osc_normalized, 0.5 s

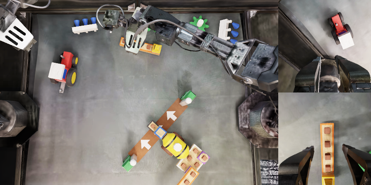R 289 22 58, 5 23 -97, 97 -26 -1, 52. L 214 322 241, 1 -1 -100, -57 -82 1, 27. Camera -6 -8 861, 12 1 -99, 0 -100 -1

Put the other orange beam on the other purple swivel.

[0.001, 0.085, -0.146, 0.037, -0.004, 0.004, -0.64, 0.000, -0.003, -0.001, 0.000, 0.000, 0.000, 0.15]
